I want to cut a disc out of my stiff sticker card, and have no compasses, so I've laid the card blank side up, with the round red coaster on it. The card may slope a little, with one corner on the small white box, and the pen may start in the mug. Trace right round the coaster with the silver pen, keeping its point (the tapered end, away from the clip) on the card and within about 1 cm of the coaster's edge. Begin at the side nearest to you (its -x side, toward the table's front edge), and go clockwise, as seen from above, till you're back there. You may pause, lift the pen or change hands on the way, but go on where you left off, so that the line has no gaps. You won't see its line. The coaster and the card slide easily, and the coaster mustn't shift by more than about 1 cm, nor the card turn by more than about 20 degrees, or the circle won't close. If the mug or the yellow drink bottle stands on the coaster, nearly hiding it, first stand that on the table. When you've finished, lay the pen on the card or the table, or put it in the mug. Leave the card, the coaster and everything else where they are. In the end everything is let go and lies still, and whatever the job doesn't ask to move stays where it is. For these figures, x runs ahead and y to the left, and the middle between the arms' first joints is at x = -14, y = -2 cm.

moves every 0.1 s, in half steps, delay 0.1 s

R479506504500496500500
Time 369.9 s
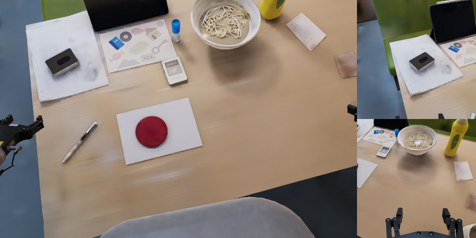C569 R596643318451560564580501560071e614634204 L401679317502562578600499499071e423659193

R461510510500490498500
R428518518500482496500e526482519
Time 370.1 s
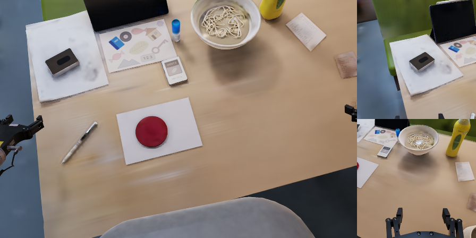C569 R592644319450560562578500563071e615633205 L401679317502562578600499499071e423659193

R403526523500476496500e535480532
R389534520496472496500
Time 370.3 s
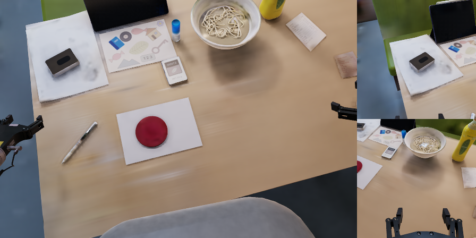C569 R586646321447560560574499567071e617632207 L401679317502562578600499499071e423659193

R389530524496472496500
R387526523498472496495
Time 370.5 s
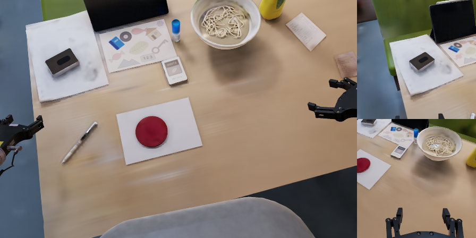C569 R572650324442563552566499575071e622631215 L401679317502562578600499499071e423659193

R387526523500472496495
R387528519500472496495
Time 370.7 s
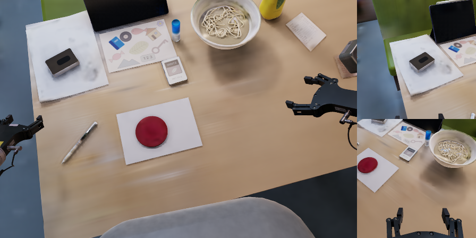C569 R563652326439563548560498580068e625631221 L401679317502562578600499499071e423659193

R389530518498472496500
R390530514499472494500
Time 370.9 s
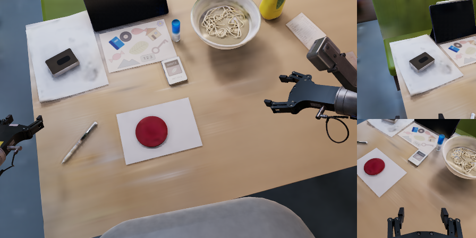C569 R552655328435564541552498585065e627630231 L401679317502562578600499499071e423659193

R390528512501470494500
R389528506501470494500
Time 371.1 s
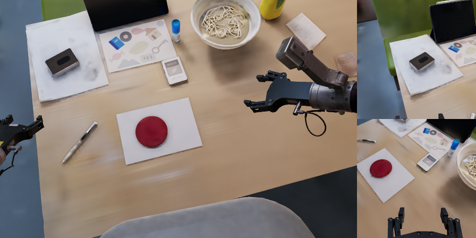C569 R540659329433566534543497590065e629628242 L401679317502562578600499499071e423659193

R393528504501472494500
R393526504503470494495
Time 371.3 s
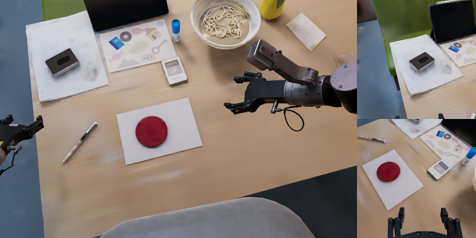C569 R526664328431568524531498595065e628626257 L401679317502562578600499499071e423659193

R390522508502470496495
R381518505500472498500
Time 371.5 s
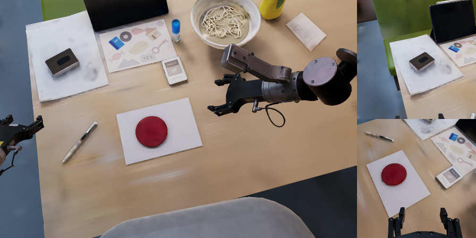C569 R516668329430570517520497598061e622630267 L401679317502562578600499499071e423659193

R381518505500472498500
R381522499500470498500
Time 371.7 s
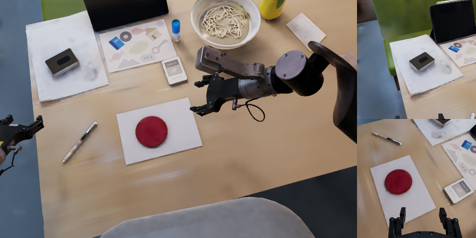C569 R507670329430570512513496599060e616634274 L401679317502562578600499499071e423659193

R386524497500470496500
R384524491500470496500
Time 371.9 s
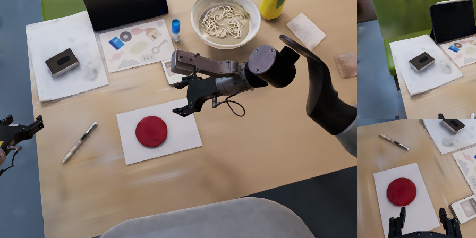C569 R495673329430572504502497600060e606638282 L401679317502562578600499499071e423659193

R385526489500472496500
R387528481498470496494
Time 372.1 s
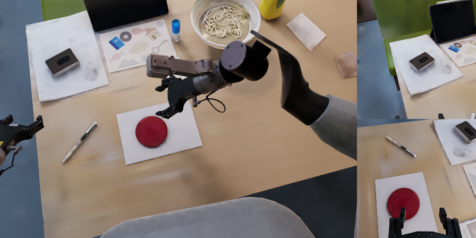C569 R481677327432573495489497599060e594640291 L401679317502562578600499499071e423659193

R390528476498470496494
R390528474498472496495
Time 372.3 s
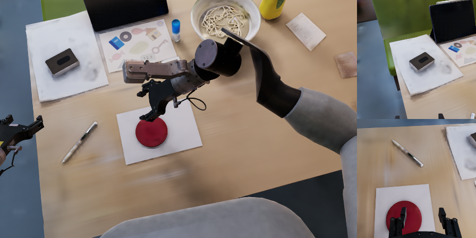C569 R470680325434574487478498598055e583640295 L401679317502562578600499499071e423659193

R391530470498470496500
R395530470500470496500
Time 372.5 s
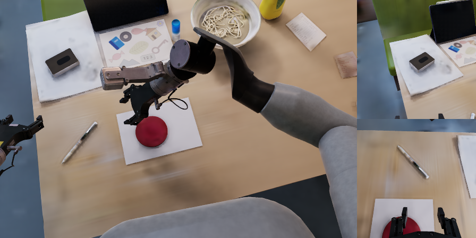C569 R462682322436575481470498595054e574640298 L401679317502562578600499499071e423659193

R398530472501472494500
R422522479498480496500
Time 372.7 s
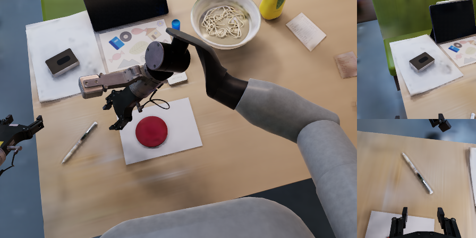C569 R449687319441576473458499591053e560638300 L401679317502562578600499499071e423659193

R445512486500486496500
R474508497500494498500e467478508
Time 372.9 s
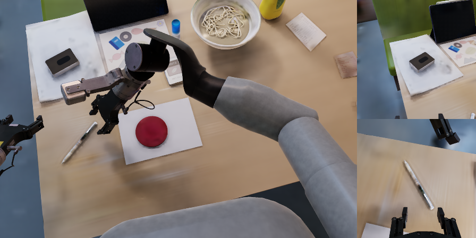C569 R443688317443576470453500588053e552635300 L401679317502562578600499499071e423659193

R490500499e491484507
R503502506
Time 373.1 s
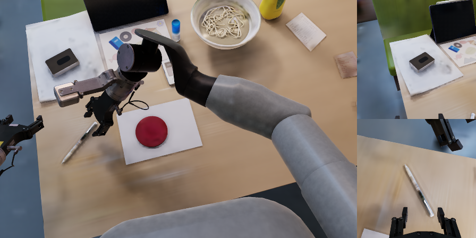C569 R441688316443576469452500588053e550634301 L401679317502562578600499499071e423659193

R502502504
hold
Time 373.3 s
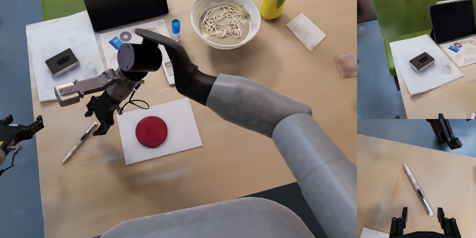C569 R442688316443576469452500588053e550634301 L401679317502562578600499499071e423659193

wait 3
R487510492500500500491
R474522485500498500491
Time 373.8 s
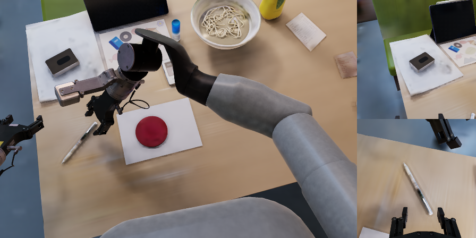C569 R441689317443576469453500588052e549634301 L401679317502562578600499499071e423659193

R461536471500496500485
R457544469500498498490
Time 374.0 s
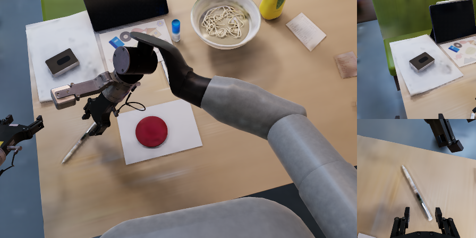C569 R438691315443576469452499588043e546634300 L401679317502562578600499499071e423659193

R465542472498498498489
R476536479498498500493
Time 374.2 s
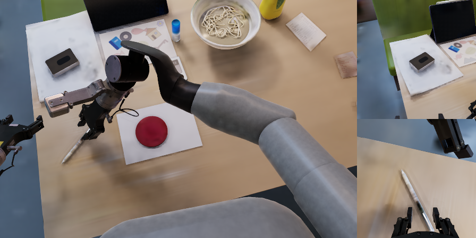C569 R434695313444577469451499587035e542635298 L401679317502562578600499499071e423659193

R487530488498500500494e483496494
R495524491e490494499
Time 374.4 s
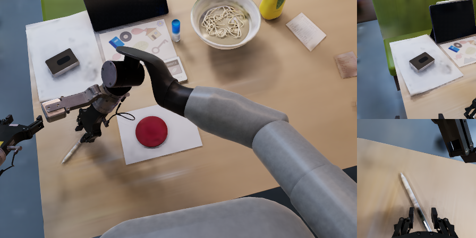C569 R432698311444576468451500587030e539635297 L401679317502562578600499499071e423659193

R500514500502500498489
R498506500500500500490
